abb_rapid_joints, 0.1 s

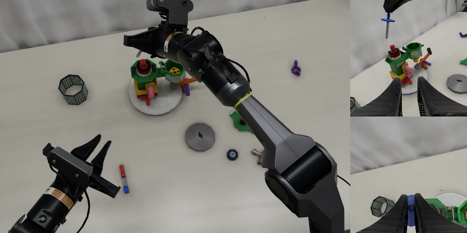R joints 27 120 -119 -3 44 35, 513 -4 284, 68 36 -64, 12 -91 -39, 6. L joints -26 65 -23 21 -24 -6, 290 120 246, 80 -55 -25, -59 -78 -18, 17. Camera -6 9 986, 42 -5 -91, -13 -99 0
T_ROB_R: MoveAbsJ [26.9,120.3,-119.3,-2.9,44.1,34.8], vmax, fine, tool0;
T_ROB_R: g_MoveTo 6.1;
T_ROB_L: MoveAbsJ [-25.9,65.3,-23.0,20.9,-24.2,-6.4], vmax, fine, tool0;
T_ROB_L: g_MoveTo 16.8;

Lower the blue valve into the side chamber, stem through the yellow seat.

T_ROB_R: MoveAbsJ [24.7,124.0,-122.0,-11.6,51.5,21.1], vmax, fine, tool0;
T_ROB_R: g_MoveTo 0.0;
T_ROB_L: MoveAbsJ [-28.2,57.3,-14.6,7.1,-27.8,-4.5], vmax, fine, tool0;
T_ROB_L: g_MoveTo 17.0;
